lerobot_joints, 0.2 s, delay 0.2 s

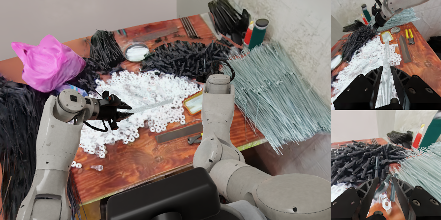R joints -48 -96 134 -50 -37 24 8, 659 -387 46, 77 -28 -57, -34 -94 0, 38. L joints 48 -72 -60 -68 15 11 -74, 529 14 128, 15 -71 -69, -98 0 -21, 20. Camera 0 4 882, 54 -13 -83, -30 -95 -4
{"right_j1.pos": -48.0, "right_j2.pos": -96.1, "right_j3.pos": 134.0, "right_j4.pos": -50.3, "right_j5.pos": -37.1, "right_j6.pos": 24.3, "right_j7.pos": 8.1, "right_grip.pos": 46, "left_j1.pos": 48.3, "left_j2.pos": -71.7, "left_j3.pos": -60.5, "left_j4.pos": -68.3, "left_j5.pos": 14.9, "left_j6.pos": 11.2, "left_j7.pos": -74.4, "left_grip.pos": 25}

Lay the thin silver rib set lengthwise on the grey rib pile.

{"right_j1.pos": -56.1, "right_j2.pos": -92.9, "right_j3.pos": 122.1, "right_j4.pos": -71.5, "right_j5.pos": -42.6, "right_j6.pos": 34.0, "right_j7.pos": 36.7, "right_grip.pos": 47, "left_j1.pos": 48.3, "left_j2.pos": -71.7, "left_j3.pos": -60.5, "left_j4.pos": -68.3, "left_j5.pos": 14.9, "left_j6.pos": 11.2, "left_j7.pos": -74.4, "left_grip.pos": 9}
